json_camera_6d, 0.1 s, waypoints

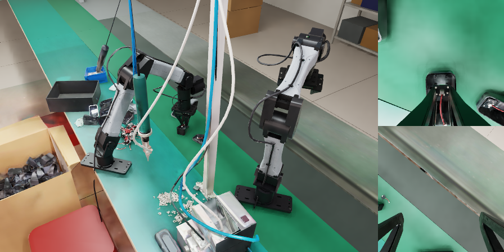R 389 -136 1084, 14 39 91, 95 20 -23, 98. L -21 -14 1402, 1 79 62, 93 23 -30, 19. Camera 882, 0 -79 -61
{"right": {"position": [0.389, -0.136, 1.084], "rotation": [0.270, -0.898, 0.347, 0.952, 0.196, -0.235], "gripper": 0.098}, "left": {"position": [-0.021, -0.014, 1.402], "rotation": [0.375, -0.574, 0.728, 0.927, 0.226, -0.299], "gripper": 0.019}}

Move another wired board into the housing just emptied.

{"right": {"position": [0.389, -0.136, 1.084], "rotation": [0.270, -0.898, 0.347, 0.952, 0.196, -0.235], "gripper": 0.098}, "left": {"position": [-0.022, -0.010, 1.409], "rotation": [0.372, -0.578, 0.726, 0.928, 0.221, -0.299], "gripper": 0.017}}
